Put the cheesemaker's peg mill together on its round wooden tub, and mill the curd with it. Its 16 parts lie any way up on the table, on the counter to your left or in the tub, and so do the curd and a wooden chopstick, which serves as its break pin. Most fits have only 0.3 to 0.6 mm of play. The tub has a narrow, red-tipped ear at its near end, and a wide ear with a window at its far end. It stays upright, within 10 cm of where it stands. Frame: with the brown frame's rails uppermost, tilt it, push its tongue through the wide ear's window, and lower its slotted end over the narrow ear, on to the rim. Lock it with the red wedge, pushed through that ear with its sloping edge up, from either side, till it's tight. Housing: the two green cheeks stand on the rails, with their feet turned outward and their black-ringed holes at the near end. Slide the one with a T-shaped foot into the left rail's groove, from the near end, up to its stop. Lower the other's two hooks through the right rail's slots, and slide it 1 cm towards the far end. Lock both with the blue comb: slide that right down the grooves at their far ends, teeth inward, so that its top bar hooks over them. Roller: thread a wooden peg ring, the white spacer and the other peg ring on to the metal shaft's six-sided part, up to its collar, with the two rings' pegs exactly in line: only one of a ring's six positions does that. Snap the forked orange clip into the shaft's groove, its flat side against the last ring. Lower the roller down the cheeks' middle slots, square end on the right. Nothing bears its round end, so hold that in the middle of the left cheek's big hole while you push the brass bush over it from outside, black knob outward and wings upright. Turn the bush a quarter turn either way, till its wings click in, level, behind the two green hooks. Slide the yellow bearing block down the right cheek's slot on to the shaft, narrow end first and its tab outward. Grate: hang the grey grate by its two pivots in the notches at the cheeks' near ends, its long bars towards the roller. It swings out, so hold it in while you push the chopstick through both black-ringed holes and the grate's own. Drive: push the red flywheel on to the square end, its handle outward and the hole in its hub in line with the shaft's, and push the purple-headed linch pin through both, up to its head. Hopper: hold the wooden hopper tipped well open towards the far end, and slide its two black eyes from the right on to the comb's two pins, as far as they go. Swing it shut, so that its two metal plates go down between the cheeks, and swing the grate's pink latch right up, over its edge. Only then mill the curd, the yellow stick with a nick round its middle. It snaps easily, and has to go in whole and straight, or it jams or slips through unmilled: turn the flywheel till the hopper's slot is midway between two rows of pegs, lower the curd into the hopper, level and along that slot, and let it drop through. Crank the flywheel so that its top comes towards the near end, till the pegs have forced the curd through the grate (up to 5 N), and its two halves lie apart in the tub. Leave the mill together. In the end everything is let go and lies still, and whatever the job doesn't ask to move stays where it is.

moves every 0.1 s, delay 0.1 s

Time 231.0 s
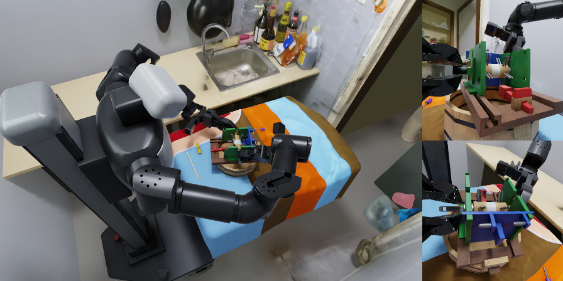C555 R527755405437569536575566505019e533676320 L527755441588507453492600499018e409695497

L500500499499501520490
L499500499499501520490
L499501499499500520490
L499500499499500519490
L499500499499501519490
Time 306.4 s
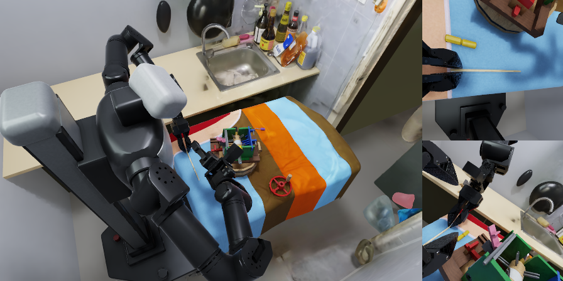C555 R486745414468540586566575490093e514691277 L465786429519587454408500461005e401677501

R505505499494512506482 L502477503
R507506499492516508482 L502469506
R507505499492517509466 L510468519499503498496
R506506499492517509474 L517471531499506499496
R506506499492518509465 L526475545500507499496
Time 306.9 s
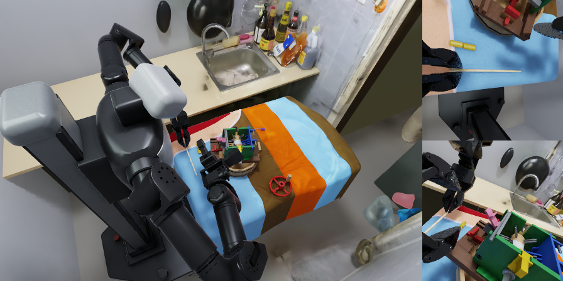C555 R491747415484546587553578468073e511692275 L464776430517586452407498464005e392674499

R504506499492518509476 L531475551499509498496
R504506499492517509460 L532476555499510499496
R504505500492517509460 L532477555500511499496
R505505500493517509467 L534477553500512499496
R504504501493517509484 L533478553499512499496
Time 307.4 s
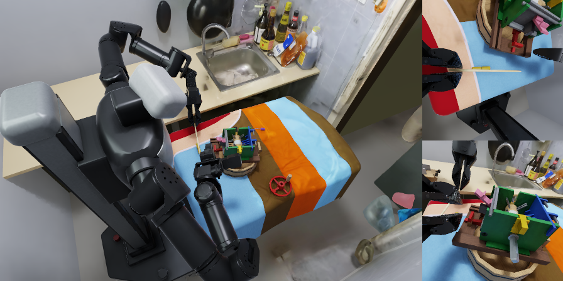C555 R498751413508560579523576440010e510699278 L477763455505584447401496485005e397672500

R506505501492518509500 L535478553499511499496
R505503502493517508500 L535480552500510499496
R505504502493517508500 L538482550501509499496
R506504502493517508500 L539485548501507499496
R507508507496511506500 L543497534503499498496
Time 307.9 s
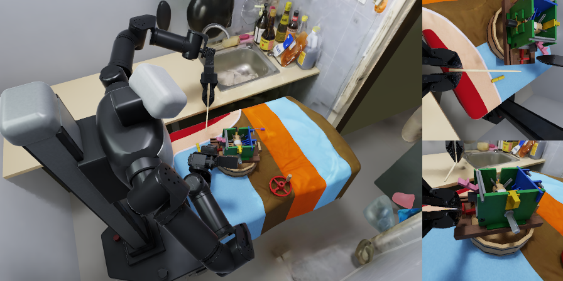C555 R503754412523574564489567426000e510711290 L494752479494583445400497505005e417669502

R509512511498506503500 L546508520506491497496
R512511508499503501500 L528514497504491498496
R510507507 L512515483503494498496
R510503503 L501512480
R511500501 L499506484
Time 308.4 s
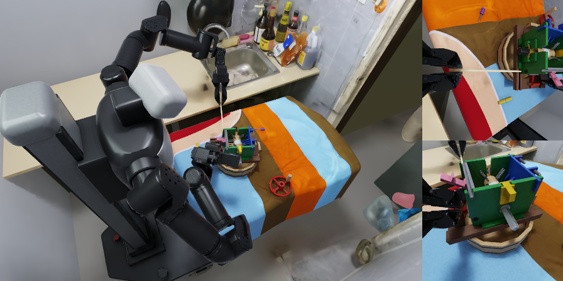C555 R507759416524577560481564426000e510716297 L509757482503587450400500494005e428670500

R507499501 L500502493
R504499501
hold
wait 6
R501500500500500498500 L500500498500499500496
R502500500500500495500 L500500496
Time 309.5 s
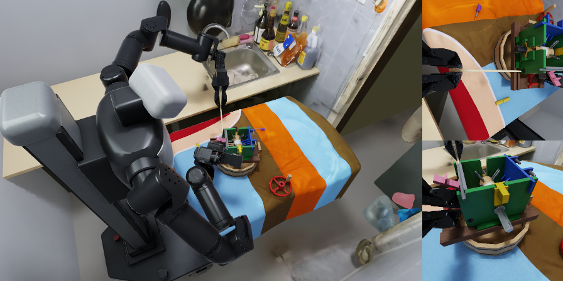C555 R510759416525576560481565426000e511715297 L509758479503587450400500494005e428670500

R500502499500500497500 L500500496
R499503499 L500500496
R499502499 L500500495
L500500497
hold
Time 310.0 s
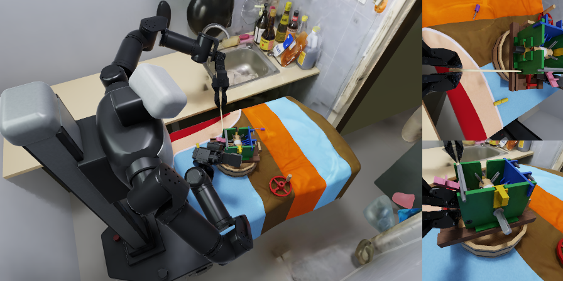C555 R510759417528575560483566426000e510715297 L509758477504587450400500493005e427669501

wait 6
L500500499500500500506
hold
L500500498
L500500496
L500499496
L500499496
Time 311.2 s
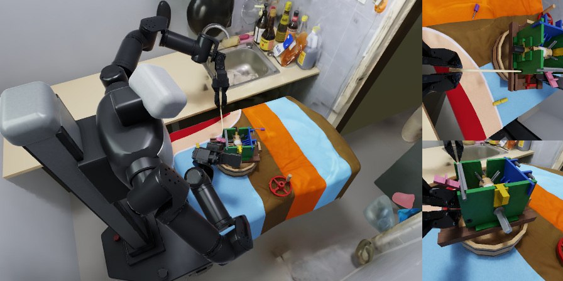C555 R510759416528575560483565426000e510715297 L509758477504587450400500493005e427669501

L500500497
L500500496
L500500497
hold
hold
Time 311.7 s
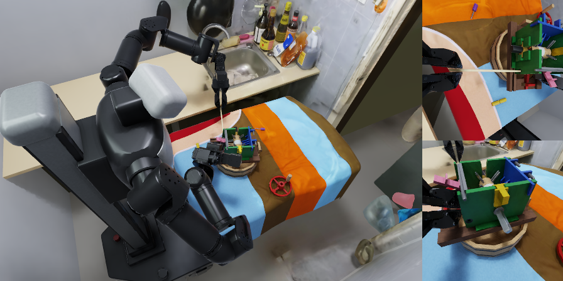C555 R510759416528575560483565426000e510715297 L509758475504587450400500493005e427669501

hold
L500499498
L500499496
L501499496
L501499496
L500499497
L499500496
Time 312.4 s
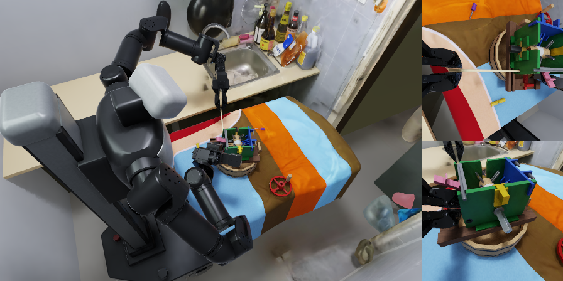C555 R510759416528575560483565426000e510715297 L509758474504587450400500493005e427669501

L500500496
L500500496
L500500497
hold
hold
